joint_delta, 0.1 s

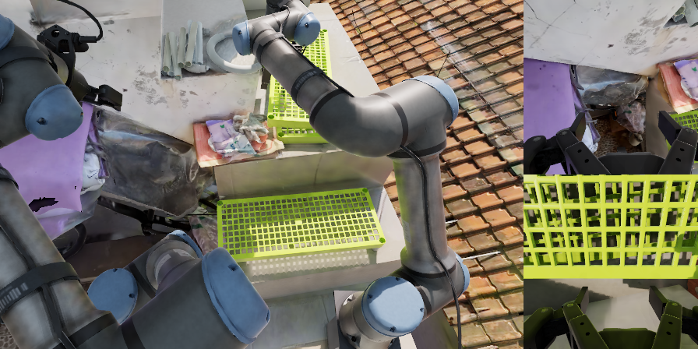R joints -60 -127 -55 -83 98 121, 719 -13 335, 1 16 -99, -100 4 0, 75. L joints -46 -55 -110 -84 71 39, 379 369 517, 48 0 -88, 0 -100 0, 87. Camera -153 -29 1019, 57 2 -82, 3 -100 0

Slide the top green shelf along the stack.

R501499479522500501501
